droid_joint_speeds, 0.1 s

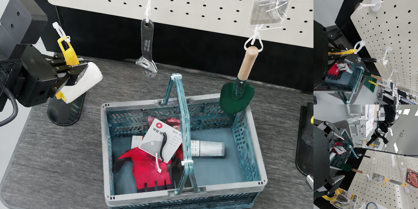R joints 26 -29 8 -133 -7 10 19, 399 -100 304, 76 65 -8, 65 -72 25, 105. L joints -19 38 -9 -115 21 64 -32, 554 231 310, 65 -49 -59, -64 -77 -7, 9. Camera 155 17 911, 51 10 -86, 19 -98 0

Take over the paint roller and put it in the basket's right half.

[-0.08, -0.12, -0.01, -0.11, 0.02, 0.12, 0.12, 0.06, -0.12, 0.21, -0.04, -0.39, 0.06, 0.24, -0.12, 1.00]
